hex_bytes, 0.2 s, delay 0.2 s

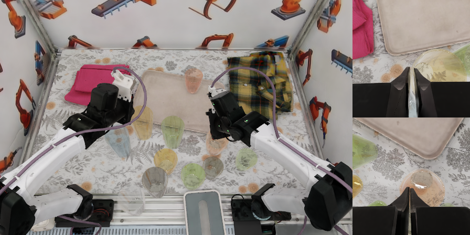R 137 825 415, -25 81 53, 95 10 30, 0. L -149 771 467, 35 57 74, 92 -5 -39, 6. Camera 960, 1 87 49, 100 -1 0

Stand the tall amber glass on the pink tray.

7CB7857F170A80F759AF780B8047FA800800800FFF
